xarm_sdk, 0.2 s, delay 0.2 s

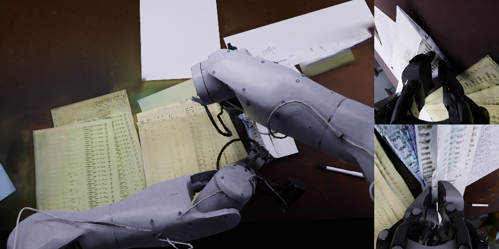R 498 -149 61, 7 -34 -94, 19 -92 35, 8. L 393 -174 11, 46 -49 -74, -57 48 -67, 3. Camera 246 11 834, 27 -1 -96, -4 -100 0
right.set_servo_cartesian([498.5, -149.1, 60.9, 159.6, -0.3, 11.5])
right.set_gripper_position(57)
left.set_servo_cartesian([393.2, -174.4, 11.4, -138.0, -3.5, -133.3])
left.set_gripper_position(24)

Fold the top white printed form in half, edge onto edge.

right.set_servo_cartesian([497.7, -143.7, 44.1, 159.7, -0.3, 11.2])
right.set_gripper_position(0)
left.set_servo_cartesian([372.2, -160.5, 35.8, -138.2, -3.4, -133.7])
left.set_gripper_position(218)
